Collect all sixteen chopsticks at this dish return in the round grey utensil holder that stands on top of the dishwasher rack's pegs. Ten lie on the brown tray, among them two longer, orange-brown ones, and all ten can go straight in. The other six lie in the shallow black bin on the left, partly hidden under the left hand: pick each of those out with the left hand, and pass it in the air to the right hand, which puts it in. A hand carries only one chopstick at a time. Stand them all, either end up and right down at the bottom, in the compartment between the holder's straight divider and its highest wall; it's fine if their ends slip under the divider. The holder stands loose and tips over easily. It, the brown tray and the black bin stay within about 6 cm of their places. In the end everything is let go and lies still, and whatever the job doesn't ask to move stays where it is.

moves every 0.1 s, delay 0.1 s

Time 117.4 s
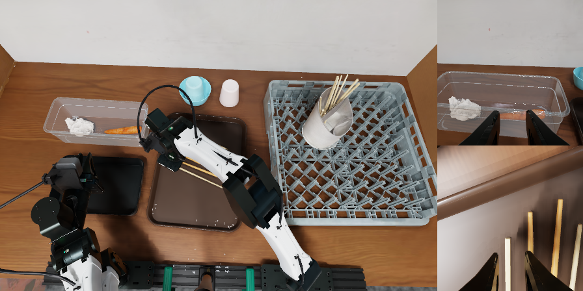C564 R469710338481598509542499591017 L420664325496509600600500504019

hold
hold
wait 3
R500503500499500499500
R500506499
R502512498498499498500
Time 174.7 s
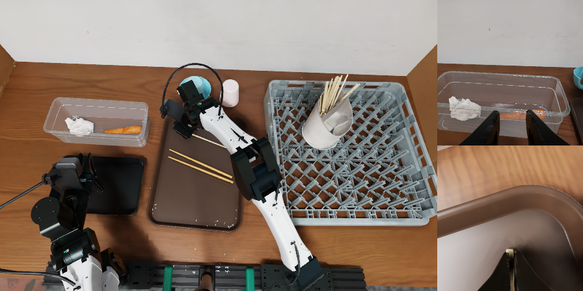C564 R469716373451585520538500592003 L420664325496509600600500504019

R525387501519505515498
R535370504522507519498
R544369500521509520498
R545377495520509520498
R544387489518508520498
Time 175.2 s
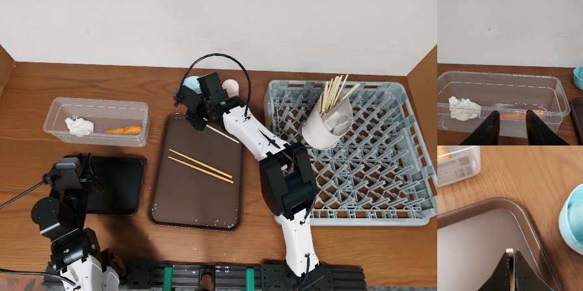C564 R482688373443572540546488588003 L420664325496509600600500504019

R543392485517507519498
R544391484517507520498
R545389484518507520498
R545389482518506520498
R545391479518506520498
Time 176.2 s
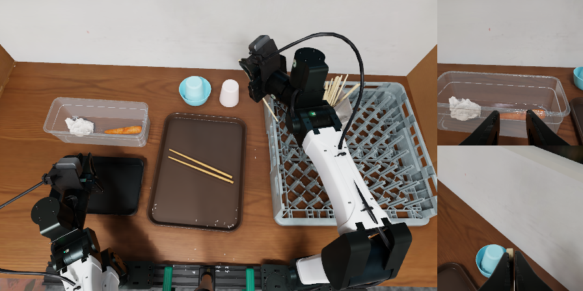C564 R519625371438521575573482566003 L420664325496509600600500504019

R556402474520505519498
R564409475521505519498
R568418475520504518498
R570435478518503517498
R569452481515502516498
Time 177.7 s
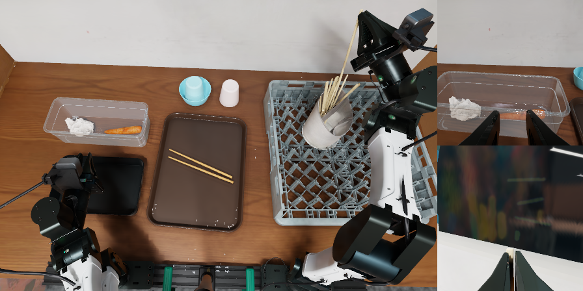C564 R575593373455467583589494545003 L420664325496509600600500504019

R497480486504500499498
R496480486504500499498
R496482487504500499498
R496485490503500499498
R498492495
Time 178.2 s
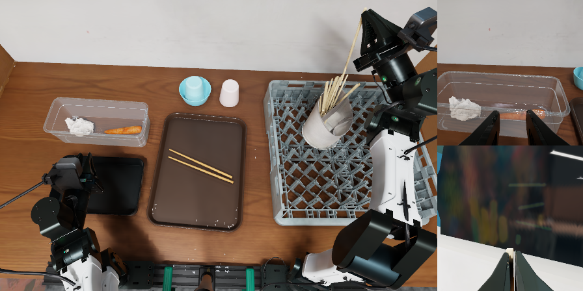C564 R574590370455465582589493545003 L420664325496509600600500504019

R500497499
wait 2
R501504502
R502509502
R505522504499499502498
R507536506498498503498
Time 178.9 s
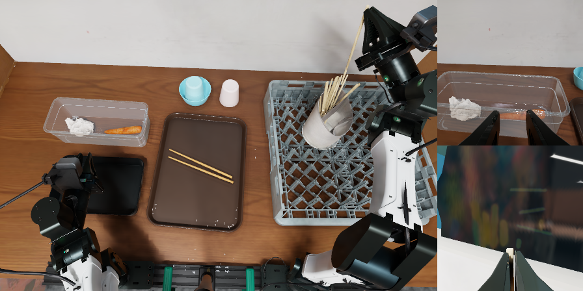C564 R574587369455463581589490545003 L420664325496509600600500504019

R511559512493497506498
R514574517491496508498
R515582518489496508498
R515585517488496508498
R512579510489497505498
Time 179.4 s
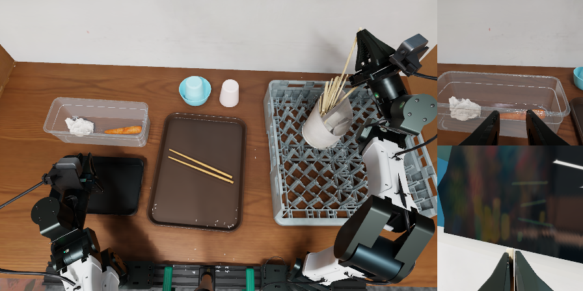C564 R577603369453460579588491548003 L420664325496509600600500504019

R509575505491498504498
R507570502491499503498
R506568502491499503498
R505561503492499502498
R504556504492500501498
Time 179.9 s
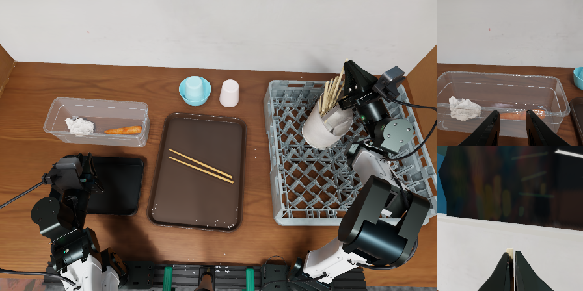C564 R580623368452463580587494549003 L420664325496509600600500504019

R503548504492500501498
R502540503493500501498
R501531502495500500517
R501528502496501500517
R501524502496501501512
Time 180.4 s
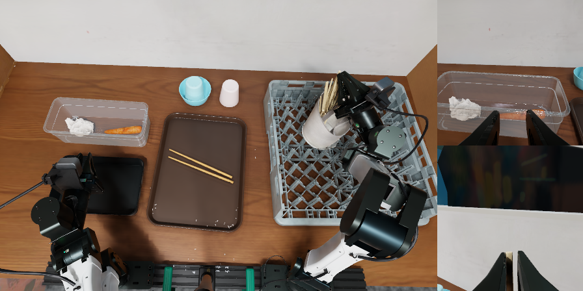C564 R580632368451466581586496550012 L420664325496509600600500504019

R502523503496501501500
R502516502496501501500
R503510501496501501500
R504492498496501501500
R504472495
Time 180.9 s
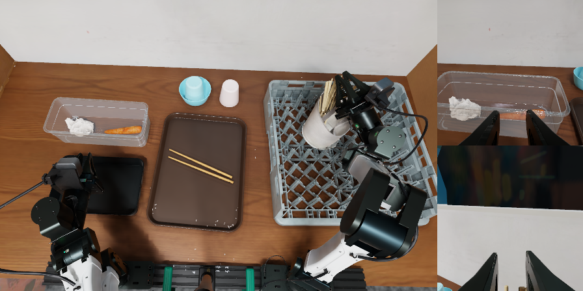C564 R581633369452468582587499550019 L420664325496509600600500504019

R482462482495496490500
R459461471491492481500
R434482463489487472500
R421497462493484465500
R415518471496482463500
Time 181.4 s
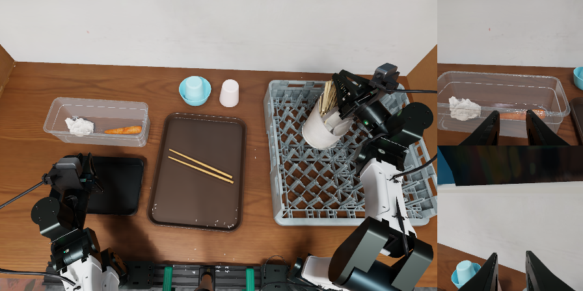C564 R571626361445496584583511555019 L420664325496509600600500504019

R421530480500483464500
R429540491502486468500
R435547498501491471500
R438552501498493475500
R440559501494495477500
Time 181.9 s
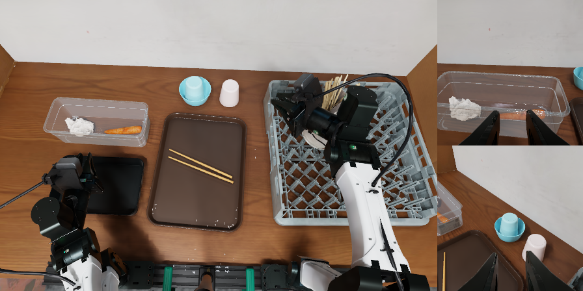C564 R536639352430528565566493574019 L420664325496509600600500504019

R442567502490496478500
R442575503487497478500
R441575503487497478500
R440570503489497479500
R440564503490497480500
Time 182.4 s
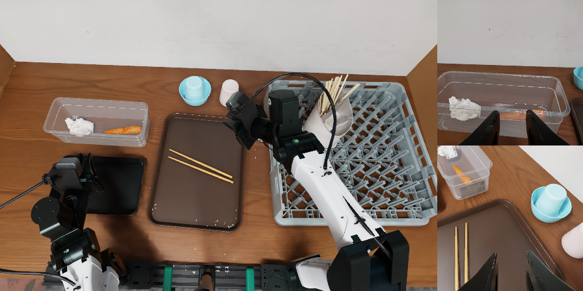C564 R507662349433554550554490584019 L420664325496509600600500504019

R440563501489497480500
R439564500488497480500
R439564500489496481500
R439564499489496482500
R440565498489496482500
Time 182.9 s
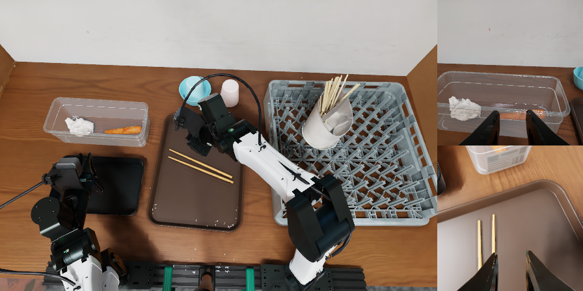C564 R480685347445577532542492590019 L420664325496509600600500504019

R455563497490497485500
R470562496491499487500
R487551496493500490500
R495541497495500492500
R499527497497500495500
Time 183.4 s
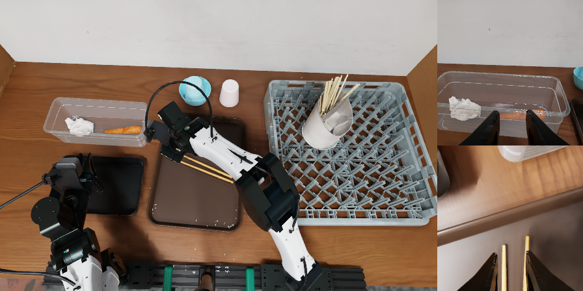C564 R465704346457588519537498593019 L420664325496509600600500504019

R500519498498500496500
R500517498498500497500
R500517497498500497500
R500518496498500497500
R500519496498500497500
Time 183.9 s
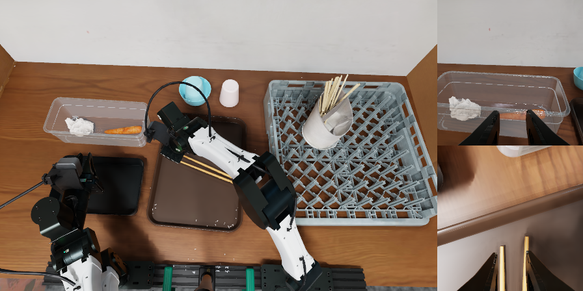C564 R465706347458589519537498593019 L420664325496509600600500504019

R500516497498500497500
R500511497
R498504498
R498499498
R498499499
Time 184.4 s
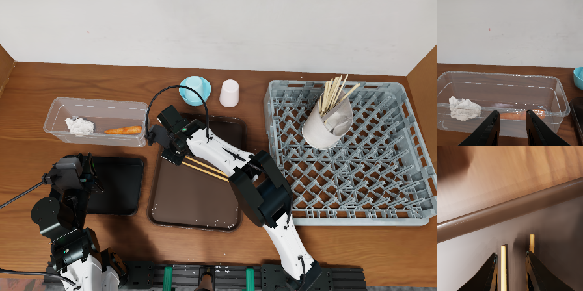C564 R466710346461590517538498593019 L420664325496509600600500504019

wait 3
R500502500
R500505499499499500500
R501512497498499498500
R502517496497499497500
R502520495497499497500
R502517496497499498500
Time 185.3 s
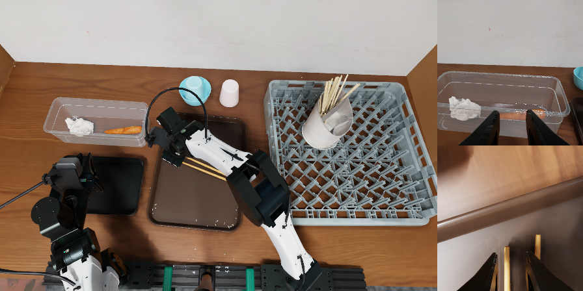C564 R466714345463591516537500593019 L420664325496509600600500504019

R502513497
R502512497498499498500
R502509497
R502508498
R502508498
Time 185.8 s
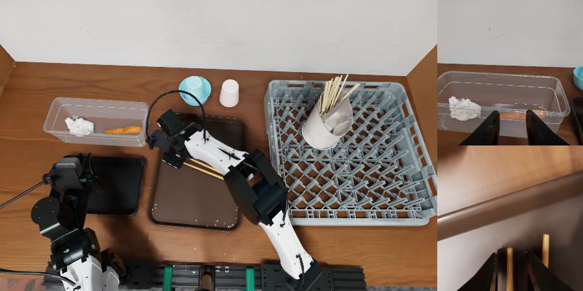C564 R466716344464592514537500593019 L420664325496509600600500504019

R502508498
R502508497
R502508497
R502508498
R502508497
R502507497499499499481
R502507497499499499481
R503507498499500499495
R504507499
R504507499
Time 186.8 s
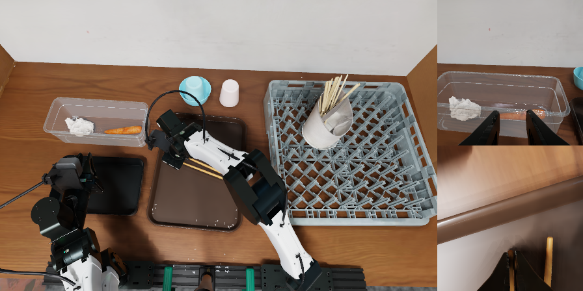C564 R465716344463592513536501593003 L420664325496509600600500504019

R504507499
R503501499500500499497
R501494499501500500497
R499477502504500503497
R498459504507500506497
R504434508511502510497
R510408513514503514497
R520386518518505519497
R531375524520508522497
R542379522519509522497
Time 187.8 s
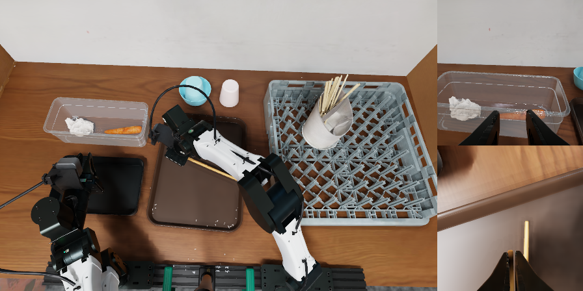C564 R470701346457587523540495592003 L420664325496509600600500504019

R544388516517508521497
R543395511515507521497
R542395509516507521497
R543393508516506521497
R543392505516506521497
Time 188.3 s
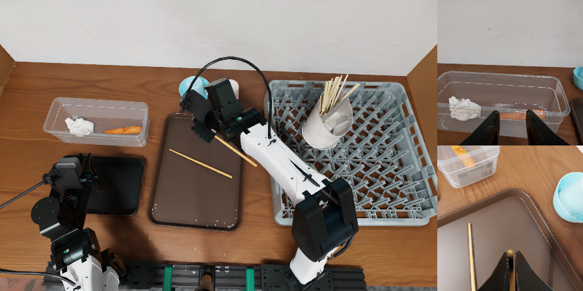C564 R489669356446571546554487583003 L420664325496509600600500504019

R544392504517506521497
R543388503517506522497
R543382503519506522497
R543377501520506523497
R544377497520505522497
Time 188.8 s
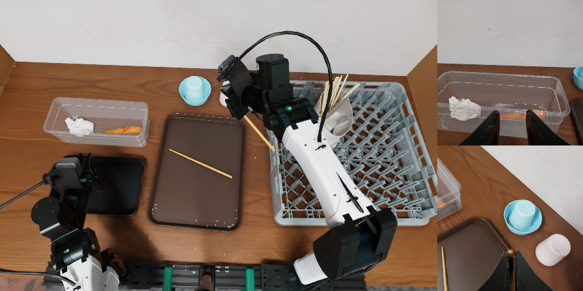C564 R509643364442553563567487573003 L420664325496509600600500504019

R543378494520505522497
R544380492520505521497
R545383489520505521497
R551390489521505521497
R556402489519504520497
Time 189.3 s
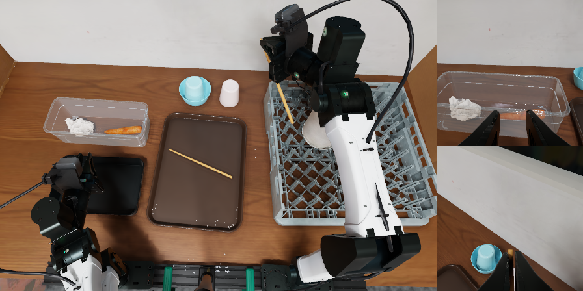C564 R530608372444525579579489560003 L420664325496509600600500504019

R563423490516504520497
R567436491515503519497
R568452490513502518497
R568464489511501517497
R557476488507499516497
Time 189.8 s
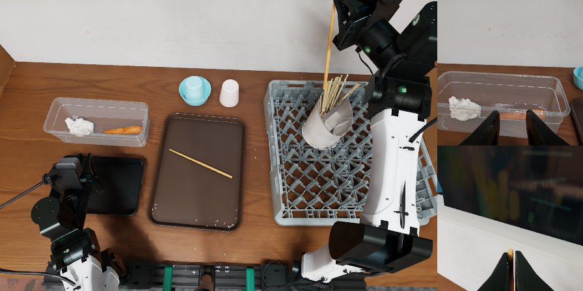C564 R563585377454491588589492545003 L420664325496509600600500504019

R548485489504498515497
R530487489502496512497
R517486487501496509497
R503483484501496505497
R495480482502497502497
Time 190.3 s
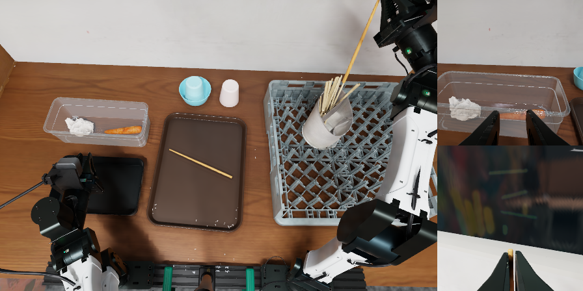C564 R583585380459480589591503542003 L420664325496509600600500504019

R492478481503497501497
R492478482504498500497
R492478482504498500497
R493478482504498499497
R493479483504498499497
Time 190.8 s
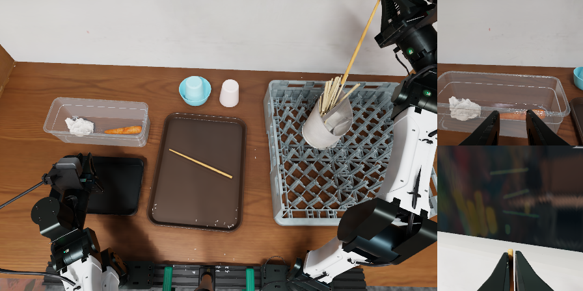C564 R583585380458480589590506544003 L420664325496509600600500504019

R493480483504499499497
R494481485504499498497
R495485489503500498497
R498493495
R501498500
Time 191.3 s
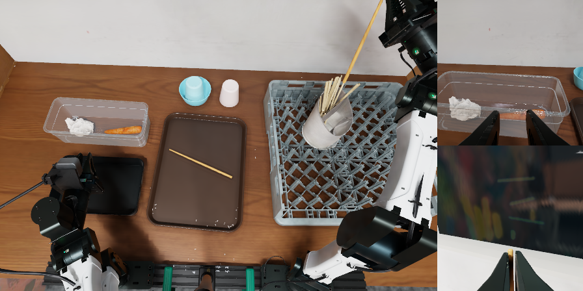C564 R581580375456478587589504545003 L420664325496509600600500504019

hold
hold
hold
R501500502
R501502502
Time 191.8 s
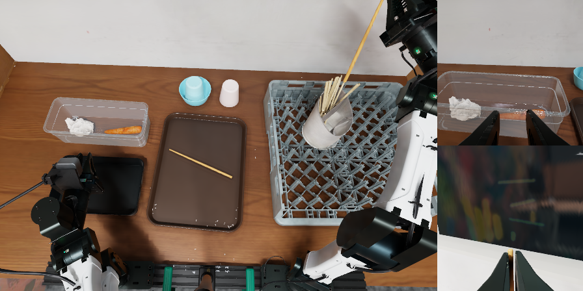C564 R581579375456477587589503545003 L420664325496509600600500504019

R501502502
R501503503
R501503503
R501502502
R501507502
R501511502
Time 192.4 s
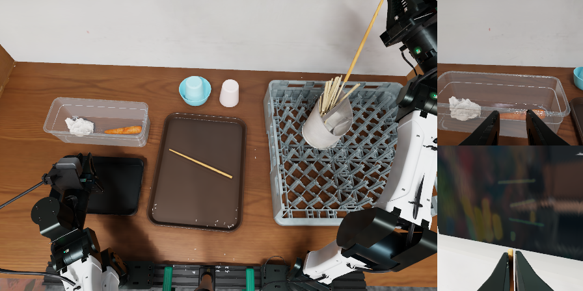C564 R581579375456478587589503545003 L420664325496509600600500504019

R501525502
R501538502
R500550501
R499555498
R499556495
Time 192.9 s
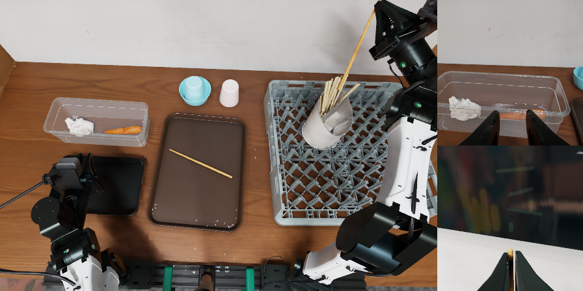C564 R582592376456477587589502545003 L420664325496509600600500504019

R500556493
R501554491
R502553489
R502550489
R501547489
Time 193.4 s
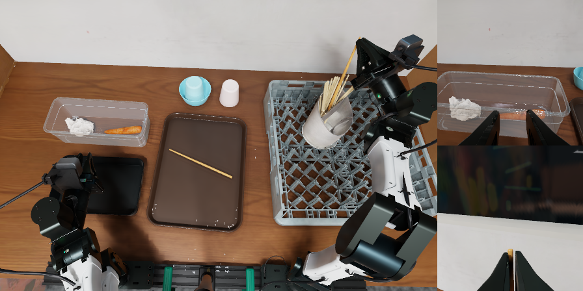C564 R583613374458476587590502544003 L420664325496509600600500504019

R501542491498498502497
R502542494497498502497
R503538497495498503497
R503537500494499504497
R501528500495499503517
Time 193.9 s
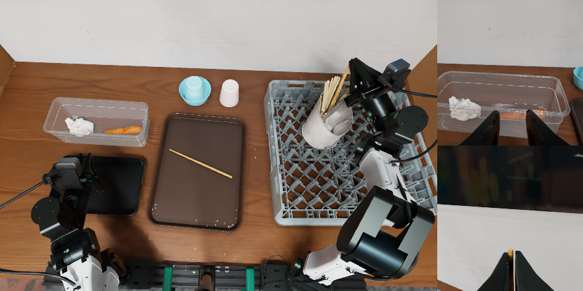C564 R584624371457475587590499544003 L420664325496509600600500504019

R499522500495498503517
R500518500496498503512
R500516500496498503500
R500511499496499503500
R500505499495499503500
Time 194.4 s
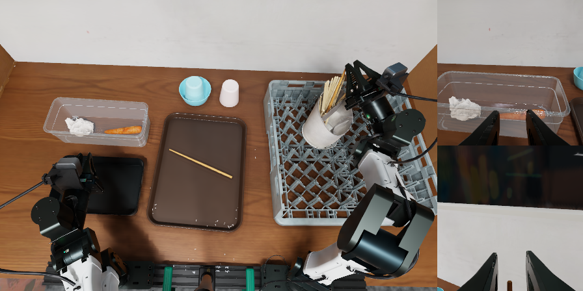C564 R584625370457475587590499544019 L420664325496509600600500504019

R502489496496499503500
R502468492
R482453480497495494500
R461449468495491488500
R436465460494486479500
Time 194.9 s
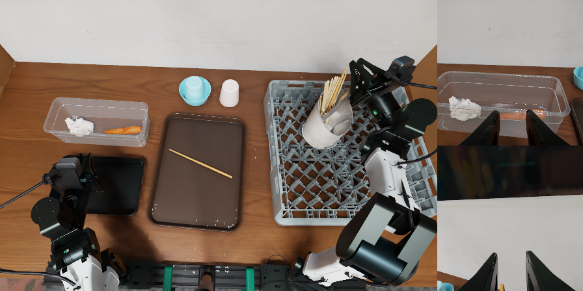C564 R585623370458486590590511543019 L420664325496509600600500504019

R422483459494483473500
R415507467495481472500
R419518475498482471500
R427531485500485474500
R434538493500489477500
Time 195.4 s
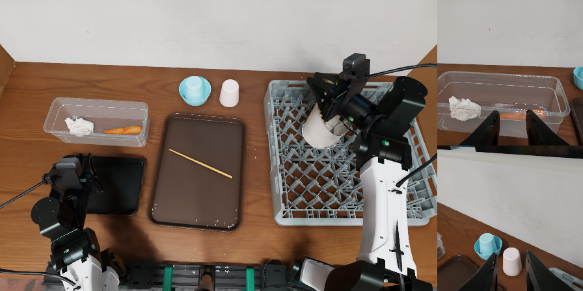C564 R554624356438517577578504562019 L420664325496509600600500504019

R439545497498492480500
R441557498494494482500
R443564500492495484500
R444571502489496484500
R444576503487496484500
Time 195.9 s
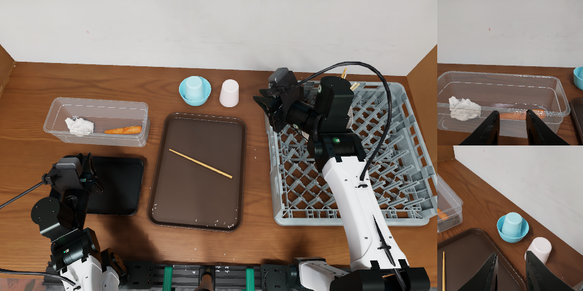C564 R525640354433535565566489574019 L420664325496509600600500504019

R444576502487496484500
R444574500487496484500
R443572500488496485500
R442566501489496485500
R442559502490496486500
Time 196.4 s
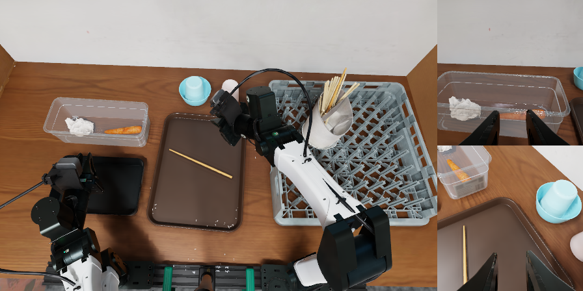C564 R499668353436559549555491583019 L420664325496509600600500504019

R441555502491496487500
R440556502491495487500
R442558500490496488500
R443558500490496488500
R458556498490497490500
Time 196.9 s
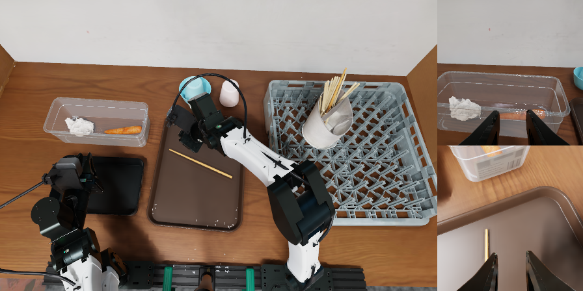C564 R474692353445577533544493590019 L420664325496509600600500504019

R471553498491499491500
R487541497493500494500
R494530498495501496500
R497517497497501498500
R496509497
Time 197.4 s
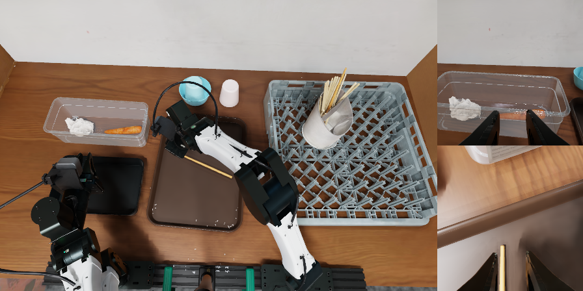C564 R466708353453585524541497591019 L420664325496509600600500504019

R496508496
R496508496
R496508496
R496508496
R496507497
R497505497
R498502499
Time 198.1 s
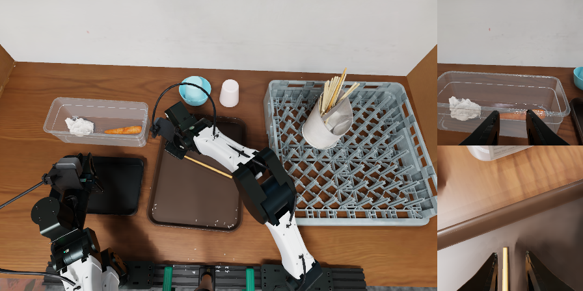C564 R466710352453585523541498591019 L420664325496509600600500504019

hold
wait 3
R500503500
R501506499499500499500
R502512498498500498500
R502517498497499498500
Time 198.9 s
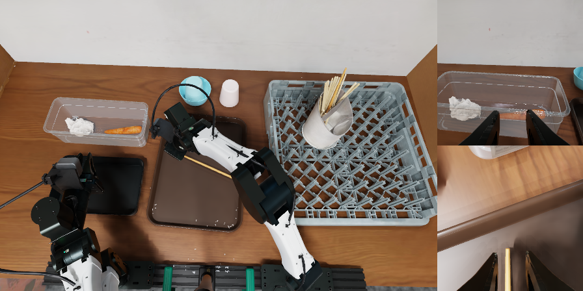C564 R465711352454586522541499591019 L420664325496509600600500504019

R502517498497499498500
R503516497497499498500
R502511498
R502508498499500499500
R502508498
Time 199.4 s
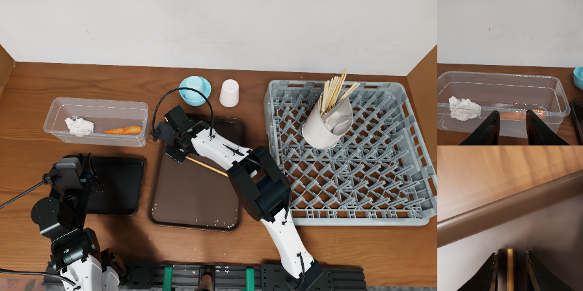C564 R466716351456587520541500591019 L420664325496509600600500504019

R502508498
R502508498
R502508498
R502508498
R502508498
R502508497
R503508497
R503508497498499499481
R503508497498499498481
R504507498499500498495
